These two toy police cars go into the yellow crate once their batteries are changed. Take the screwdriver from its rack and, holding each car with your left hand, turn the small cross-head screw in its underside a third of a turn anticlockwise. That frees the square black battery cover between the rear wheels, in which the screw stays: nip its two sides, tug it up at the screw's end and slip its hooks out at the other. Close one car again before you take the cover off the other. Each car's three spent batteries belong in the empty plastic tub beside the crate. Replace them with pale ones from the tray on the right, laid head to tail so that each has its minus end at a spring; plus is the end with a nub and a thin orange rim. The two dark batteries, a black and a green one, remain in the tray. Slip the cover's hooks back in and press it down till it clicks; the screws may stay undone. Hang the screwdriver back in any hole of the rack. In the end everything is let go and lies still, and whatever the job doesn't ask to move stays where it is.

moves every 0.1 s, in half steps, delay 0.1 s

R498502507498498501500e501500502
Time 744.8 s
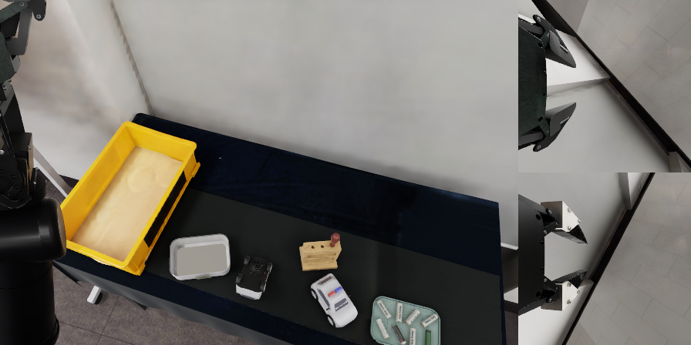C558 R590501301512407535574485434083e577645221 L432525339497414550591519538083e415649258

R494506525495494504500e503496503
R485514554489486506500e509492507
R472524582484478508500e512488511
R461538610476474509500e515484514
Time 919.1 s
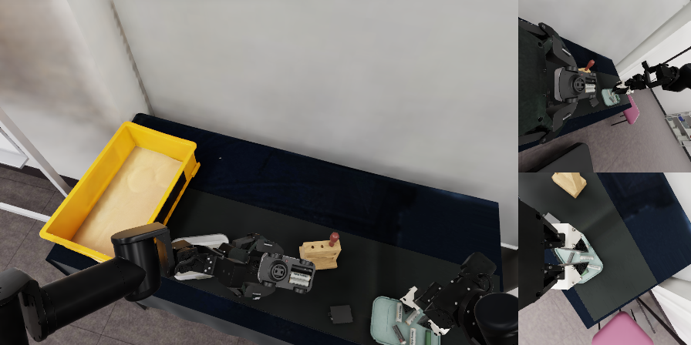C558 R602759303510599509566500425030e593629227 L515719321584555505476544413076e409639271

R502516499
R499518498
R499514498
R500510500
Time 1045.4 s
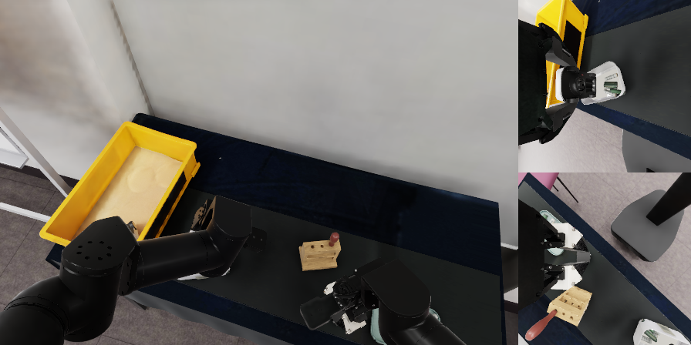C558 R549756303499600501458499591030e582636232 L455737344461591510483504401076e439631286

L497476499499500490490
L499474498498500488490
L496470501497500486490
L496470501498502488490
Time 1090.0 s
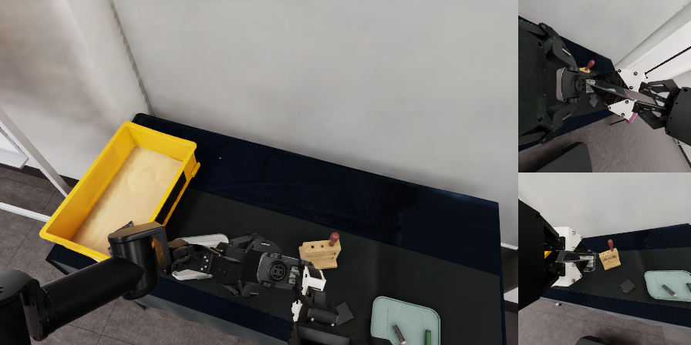C558 R524716320499573568472565430019e567656198 L514718321585553503476543413076e410639271

R511470490502500499538
R510472492502500499532
R507484495502500499515
R504492501502500499506
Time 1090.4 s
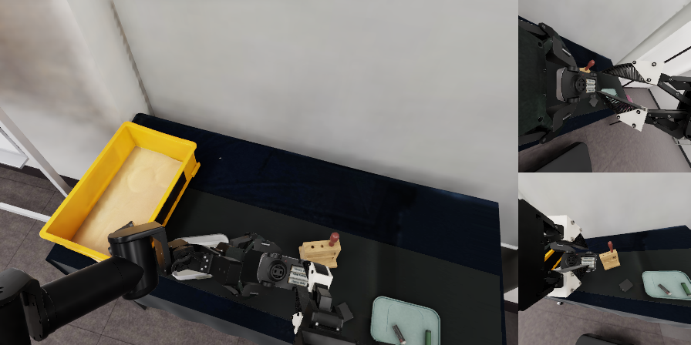C558 R525712317499573568472565429054e569656198 L514718321585553503476543413076e410639271

R505496502
R505496502
R505496502
R505496502
R503498503
hold
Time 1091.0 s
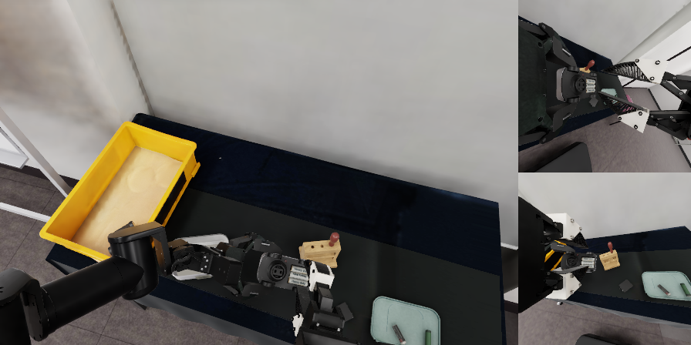C558 R525711317499573569473566430057e570655197 L514718321585553503476543413076e410639271

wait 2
R510500499497496499500e516494503
R531502491490488497500e551478507
R561496480482478492500e593456511
R590478472478472487500e617432513
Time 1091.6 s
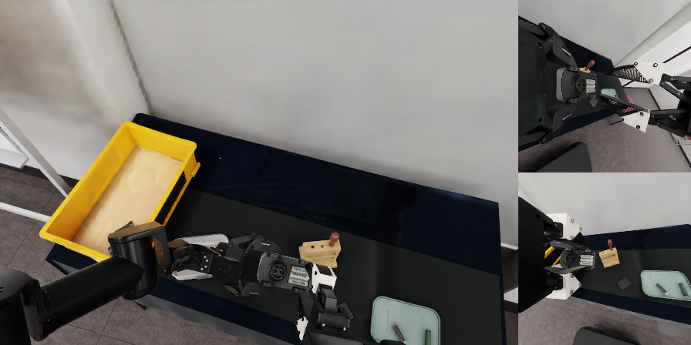C558 R527713314495577564478561424057e576652198 L514718321585553503476543413076e410639271

R601462466478472485500e620418508
R594454466482478485500e601420502
R567460478490486489500e565442498
R531478493498494494500e529472498
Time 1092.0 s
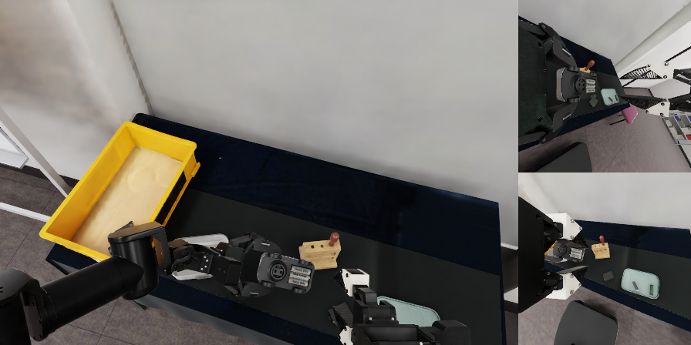C558 R543708306491587549497549413057e595640199 L514718321585553503476543413076e410639271

R508492499
hold
hold
hold
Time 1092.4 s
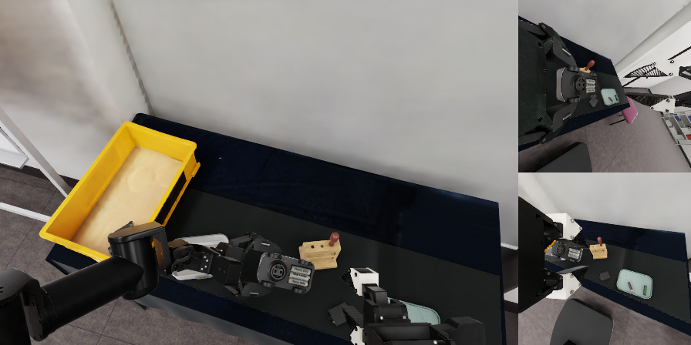C558 R546706306492587549499549413057e598637199 L514718321585553503476543413076e410639271

hold
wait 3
R500506500497498499500e499500504
R499522503495496498500e495504510
R498544507490494497500e490508519
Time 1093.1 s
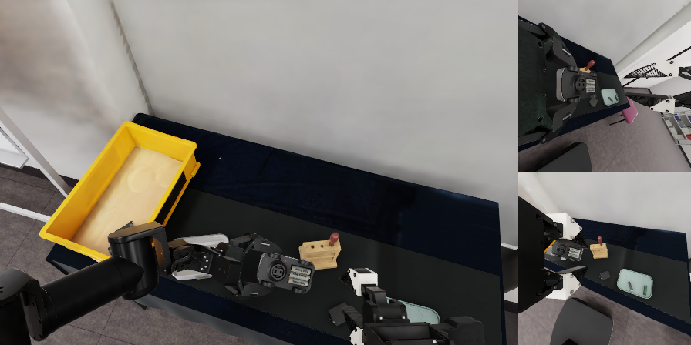C558 R546707306492587548500548412057e598637200 L514718321585553503476543413076e410639271

R496564508487490494500e485510529
R497580510484488491500e479512537
R496592508480486492500e476512545
R496600506478482493500e473510550
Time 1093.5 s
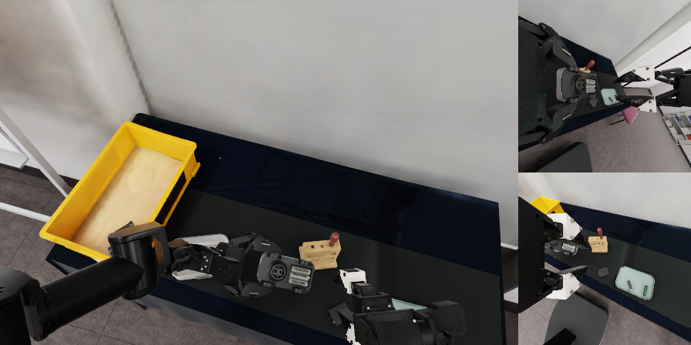C558 R544721307492592539509539409057e595638205 L514718321585553503476543413076e410639271

R502598506478482491500e471508555
R505596502475482490500e466506559
R506590498476482492500e465504561
R509580497476482494500e464500560
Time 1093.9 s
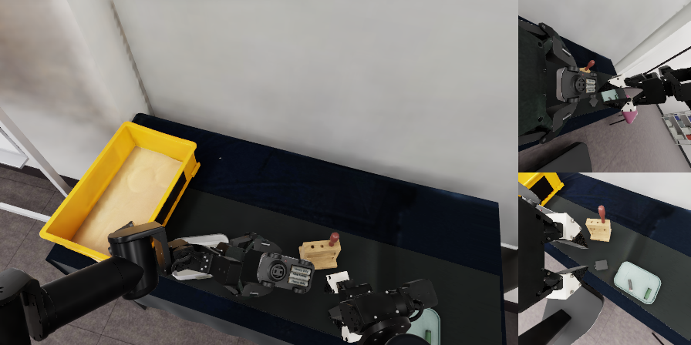C558 R544740306493597522523523405057e589640215 L514718321585553503476543413076e410639271

R515570495476484494500e465496557
R518556496478486493500e465494557
R518544496483488493500e467492550
R518534496485488495500e472492542
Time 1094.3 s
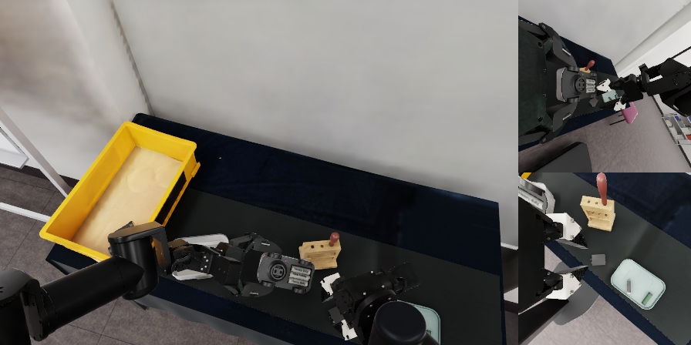C558 R546754304495600506535507406057e583639226 L514718321585553503476543413076e410639271

R517524494486490496500e477492536
R514516497490494497500e482492528
R509508501e489494517
R503504501e494498506
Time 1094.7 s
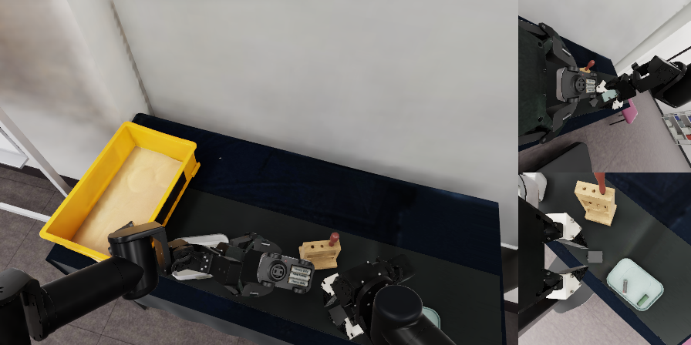C558 R548758303497600498540499408057e579638232 L514718321585553503476543413076e410639271

hold
hold
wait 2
R501510502
R501520502498498501500
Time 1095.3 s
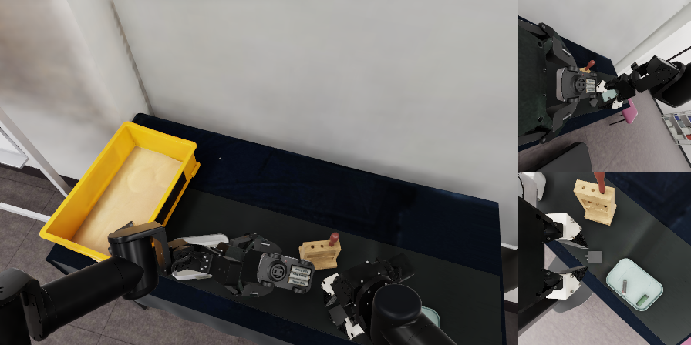C558 R549759303497600498540499408057e578638233 L514718321585553503476543413076e410639271

R502526499
R500516500
R499514498
R500516500
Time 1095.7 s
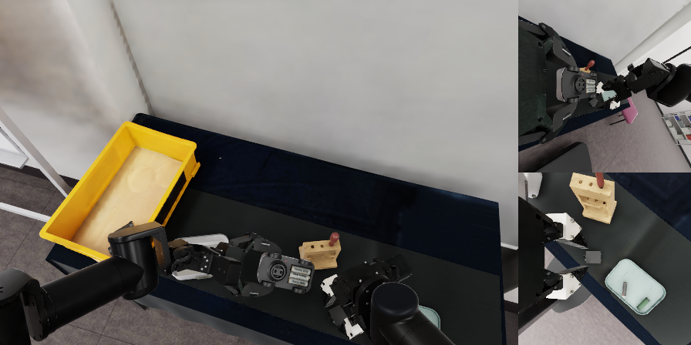C558 R549763303497600497541498409057e575638234 L514718321585553503476543413076e410639271

R501514497
R501510497
R499508498
R499508498
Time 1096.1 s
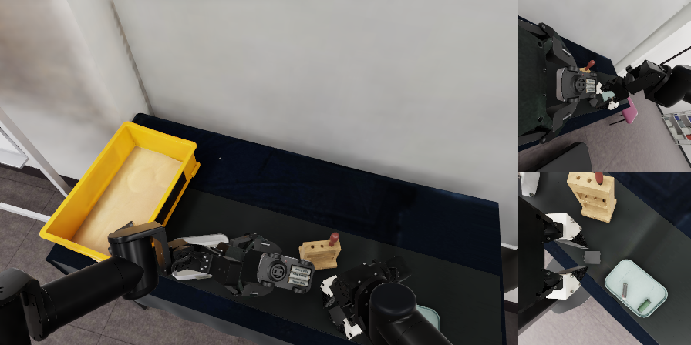C558 R549765303497600497541498409057e574639235 L514718321585553503476543413076e410639271

R499508498
R499506498500498500460
R499502498500498500460
R500502500500500500460
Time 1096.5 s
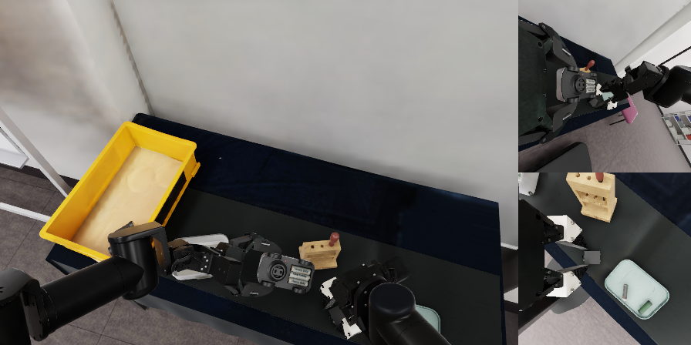C558 R549766303497600497541498409049e573639235 L514718321585553503476543413076e410639271

R501502497500500500460
R501502497500500500460
R501502497500500500460
R501490497
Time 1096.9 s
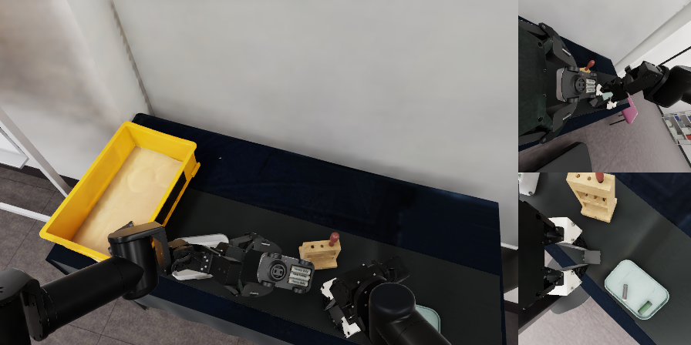C558 R549766303497600497542499409047e573639235 L514718321585553503476543413076e410639271

R501476497
R500468500
R499468504
R499476504
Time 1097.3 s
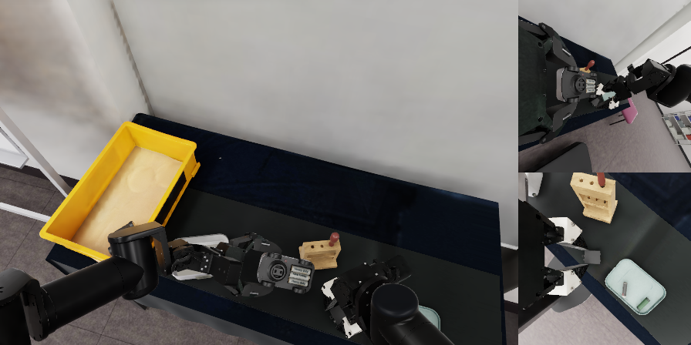C558 R549762303497600497542498409047e576638234 L514718321585553503476543413076e410639271

R499486504
R499492504
R501496504
R501496504
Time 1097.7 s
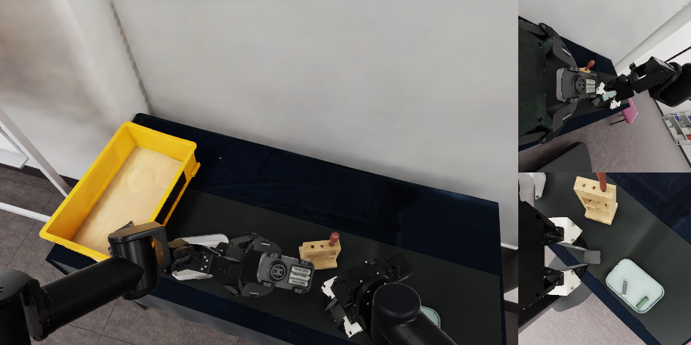C558 R548760303497600497542498409047e577638233 L514718321585553503476543413076e410639271

R501496504
R501496504
R501498504
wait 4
R500488500501502504490
R500476500503504509490
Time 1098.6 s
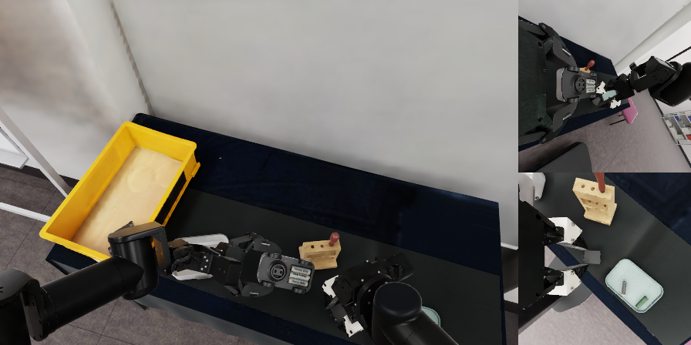C558 R548759303496600497541499409047e578638233 L514718321585553503476543413076e410639271

R504470499504504511490
R507472495504504511490
R501472497504504511490
R503472497504504511490
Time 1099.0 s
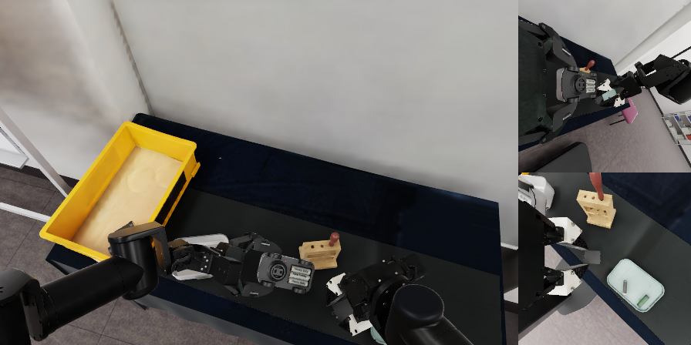C558 R549753304489599500538504408047e584636229 L514718321585553503476543413076e410639271

R501482497503504508490
R503482497503504508490
R497478497503504509490
R501472497503504509490
